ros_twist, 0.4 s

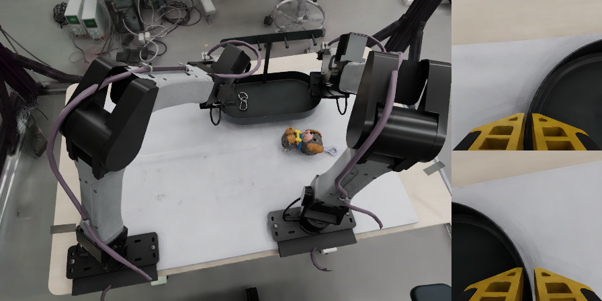R 351 -354 48, 58 -11 -81, -18 -98 1, 6. L 375 -63 39, 56 -6 -82, -9 -100 1, 4. Camera -124 -2 696, 44 -8 -89, -17 -99 0

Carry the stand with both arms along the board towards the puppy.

right_twist: {linear: {x: 0.016, y: -0.076, z: -0.008}, angular: {x: 0.02, y: 0.00, z: 0.14}}
right_gripper: {position: 0.001}
left_twist: {linear: {x: -0.024, y: -0.076, z: -0.006}, angular: {x: 0.01, y: 0.00, z: 0.13}}
left_gripper: {position: 0.000}
